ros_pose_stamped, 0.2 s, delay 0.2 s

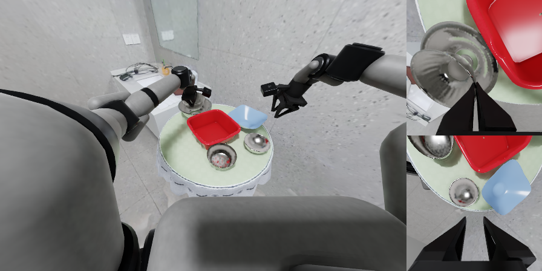R 468 -235 199, 14 15 -98, 99 -2 14, 35. L 670 119 113, 23 -5 -97, -96 13 -23, 3. Base. Camera 65 60 482, 70 -1 -71, -1 -100 0
right_pose: {position: {x: 0.4682, y: -0.2351, z: 0.1994}, orientation: {x: -0.708, y: -0.699, z: -0.102, w: 0.003}}
right_gripper: {position: 0.0350}
left_pose: {position: {x: 0.6701, y: 0.1193, z: 0.1129}, orientation: {x: -0.654, y: 0.747, z: -0.094, w: 0.071}}
left_gripper: {position: 0.0030}
base: {forward: 0.0000, left: 0.0000, turn_left: 0.000}

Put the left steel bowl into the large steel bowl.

right_pose: {position: {x: 0.4680, y: -0.2350, z: 0.1991}, orientation: {x: -0.708, y: -0.699, z: -0.102, w: 0.003}}
right_gripper: {position: 0.0360}
left_pose: {position: {x: 0.6677, y: 0.1153, z: 0.0784}, orientation: {x: -0.652, y: 0.750, z: -0.091, w: 0.064}}
left_gripper: {position: 0.0000}
